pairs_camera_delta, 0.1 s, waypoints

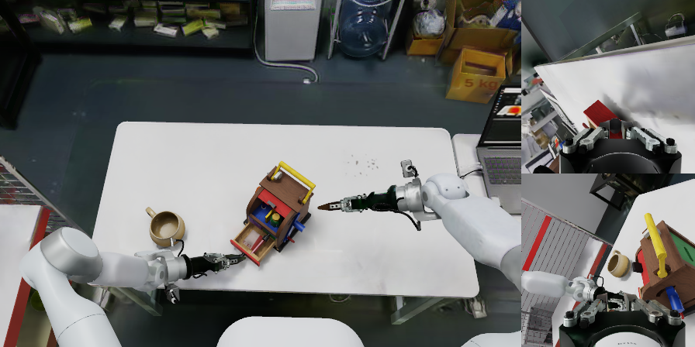R 162 88 1138, -91 14 39, 40 0 92, 24. L -58 257 1341, 86 -6 51, -51 -8 86, 17. Camera 1338, -2 -46 -89

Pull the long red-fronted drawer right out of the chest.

R: position x=-1 y=+0 z=+0 rotation rx=+0.2 ry=+0.4 rz=-0.6 grip=+1 | L: position x=+5 y=-10 z=+3 rotation rx=+1.2 ry=+0.2 rz=-0.5 grip=-17
